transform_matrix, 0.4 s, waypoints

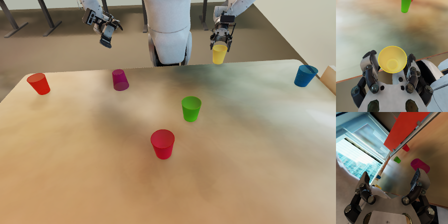R 97 -259 196, 91 40 14, 36 -54 -76, 119. L 65 276 91, 90 -20 -39, -22 -98 0, 78. Camera 992 1 552, -71 -1 -70, 2 100 -3
right matrix: 0.224 0.358 0.906 0.097 -0.740 -0.543 0.398 -0.259 0.635 -0.759 0.143 0.196; gripper: 0.119
left matrix: 0.380 -0.216 0.900 0.065 -0.084 -0.976 -0.199 0.276 0.921 0.000 -0.389 0.091; gripper: 0.078

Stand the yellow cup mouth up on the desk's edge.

right matrix: 0.224 0.357 0.907 0.098 -0.740 -0.544 0.397 -0.259 0.635 -0.760 0.142 0.195; gripper: 0.120
left matrix: 0.384 -0.216 0.898 0.063 -0.090 -0.976 -0.196 0.276 0.919 -0.005 -0.394 0.079; gripper: 0.055
